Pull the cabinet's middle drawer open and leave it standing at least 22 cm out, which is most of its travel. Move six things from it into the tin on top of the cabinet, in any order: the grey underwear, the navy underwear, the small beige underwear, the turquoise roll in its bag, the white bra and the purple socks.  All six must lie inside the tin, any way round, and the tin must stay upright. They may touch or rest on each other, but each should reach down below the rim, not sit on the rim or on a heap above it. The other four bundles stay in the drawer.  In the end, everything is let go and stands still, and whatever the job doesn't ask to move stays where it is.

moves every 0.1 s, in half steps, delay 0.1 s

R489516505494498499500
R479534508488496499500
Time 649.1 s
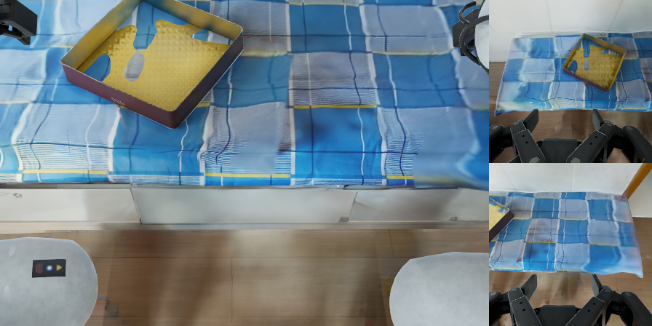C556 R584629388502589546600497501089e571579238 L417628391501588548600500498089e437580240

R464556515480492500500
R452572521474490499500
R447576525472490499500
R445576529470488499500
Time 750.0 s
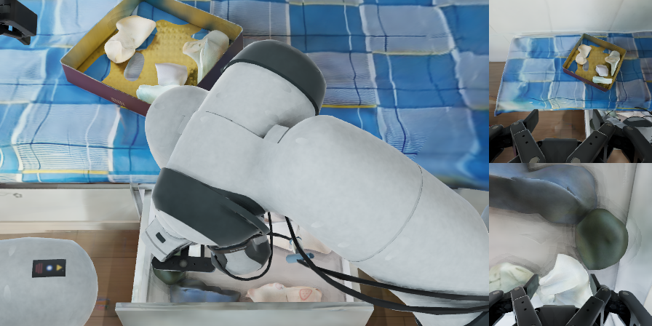C556 R475771388502596526400500506085e500610334 L417628391501588548600500498089e437580240

R496506502
R498504502
R498504500498502502460
R498504500498502502460
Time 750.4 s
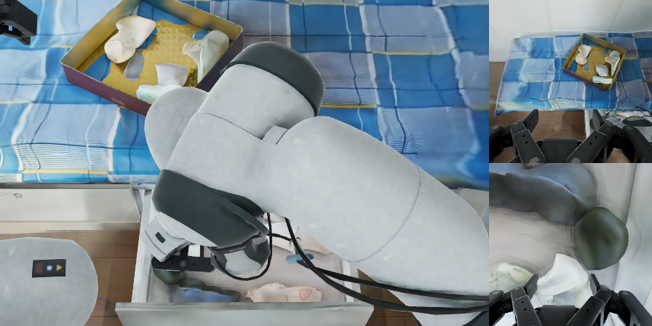C556 R475772388502596527400500506084e499610334 L417628391501588548600500498089e437580240

R498504498498502502460
R498502498498500502460
R500502498500498500460
R502502498500498498460
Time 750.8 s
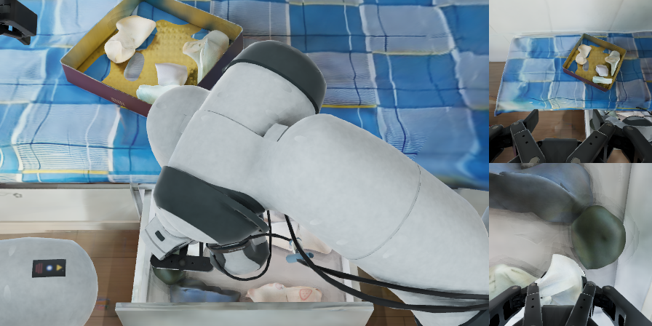C556 R474772388501597526400498508055e500611335 L417628391501588548600500498089e437580240

R502502498500498498460
R502502498500498498460
R502502498
hold
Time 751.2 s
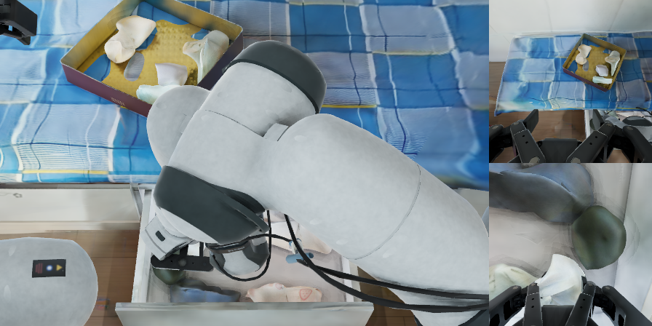C556 R474772388501597526400499507055e500611335 L417628391501588548600500498089e437580240

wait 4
R502500498
hold
hold
hold
R502482498500500502490
R502464498
R502444498498500504490
R502426498497500506490
R503406486495498506490
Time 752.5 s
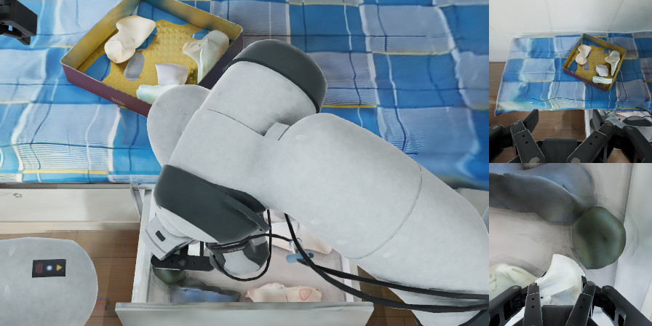C556 R474771388500597526400499507055e500609335 L417628391501588548600500498089e437580240

R507392473495498506490
R511382447492498503490
R513378425492500501490
R516370415492500499490
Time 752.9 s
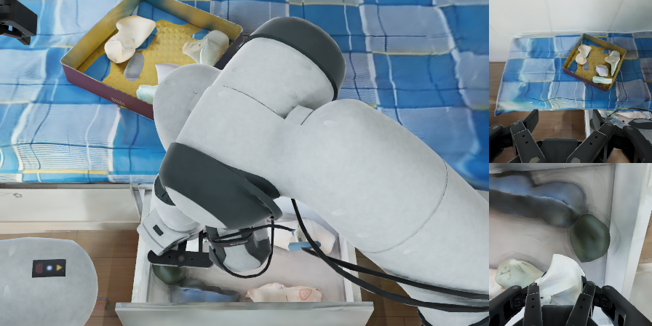C556 R473760383498597523400496507055e505598333 L417628391501588548600500498089e437580240

R519368407492500497490
R525356410492500499490
R529344414492502499490
R530374443
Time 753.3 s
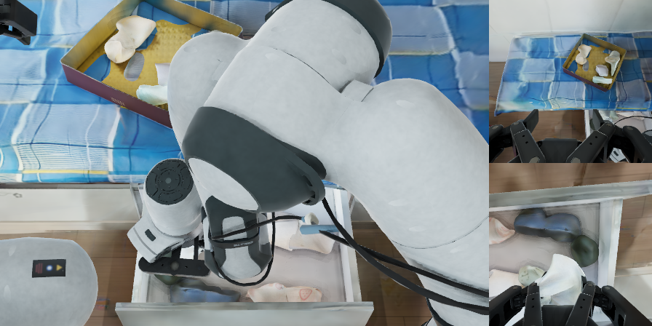C556 R473747371498598519400497507055e512585329 L417628391501588548600500498089e437580240

R533368449494502501490
R535362449494504503490
R528344457496508502490
R519328468498512500490
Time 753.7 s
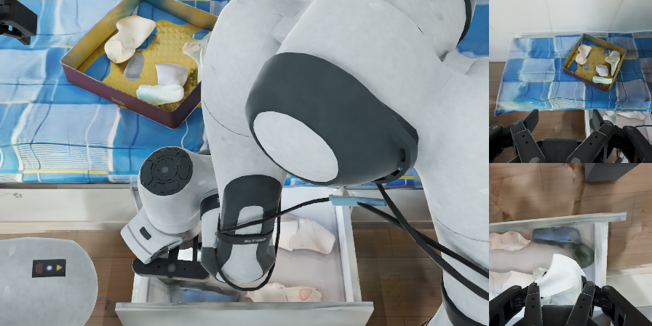C556 R474731362498599516400497509055e525570325 L417628391501588548600500498089e437580240

R518360482502510500490
R508358505506514497490
R500358524509520495490
R486348543509526493490
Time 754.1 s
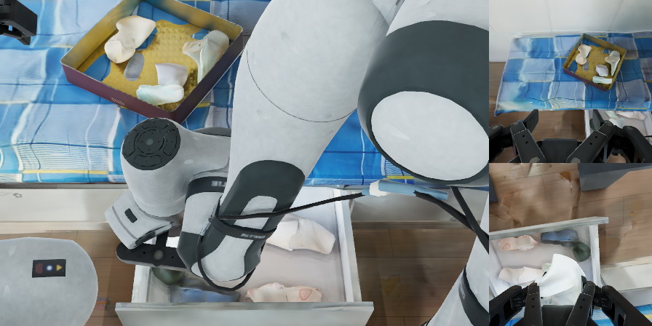C556 R473713359501599515401498515055e540559318 L417628391501588548600500498089e437580240

R472336558511528493490
R466346583511528495490
R466360603511528495490
R473398610508526497490
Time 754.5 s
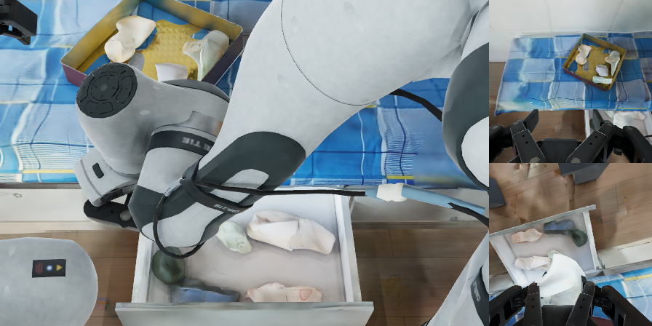C556 R469692367507598519404502526054e548555312 L417628391501588548600500498089e437580240

R479428612508522499490
R483452611506520499490
R487472587504516498490
R487482591504512498490
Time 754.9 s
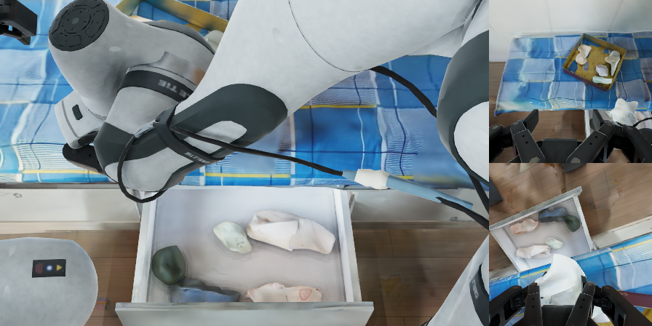C556 R466681382510597521407501536054e548556314 L417628391501588548600500498089e437580240

R486484597504510500490
R487484609504510500490
R491484596504508500490
R490486598502508500490
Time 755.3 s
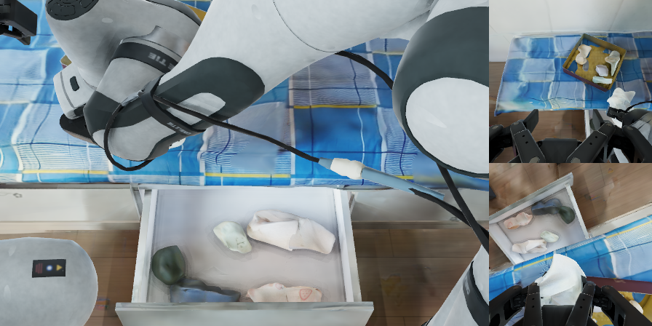C556 R464680392510597522408501539054e544558318 L417628391501588548600500498089e437580240

R490488600502508500490
R489488609502510500490
R493488594502508500490
R492488598504508500490
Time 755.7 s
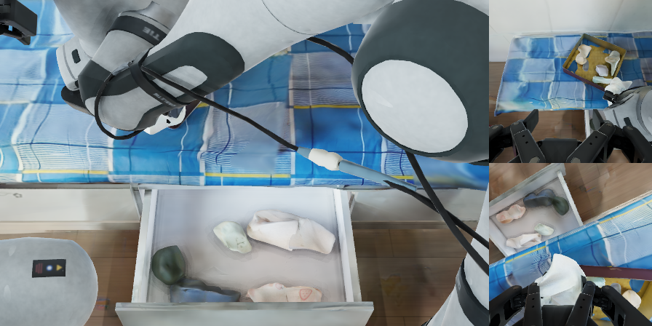C556 R463680404510597522409500542054e540561323 L417628391501588548600500498089e437580240

R492488602504508500490
R491488610504508500490e476536556
R493488594502506500490e481530548
R492488598502508500490
